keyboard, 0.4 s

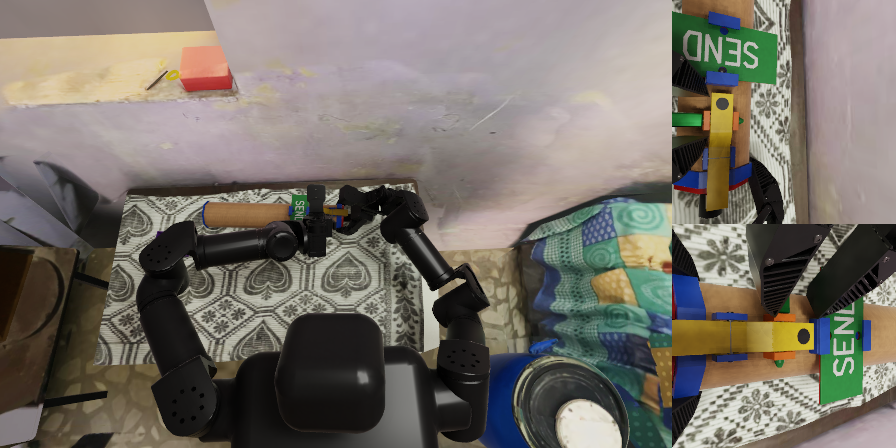R -2 1118 441, -64 76 3, 3 -1 100, 84. L -58 1045 413, -1 84 54, 100 2 -1, 34. Camera 1153, -1 94 35, 100 1 0

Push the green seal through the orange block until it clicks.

R> z11 L> r8 s5
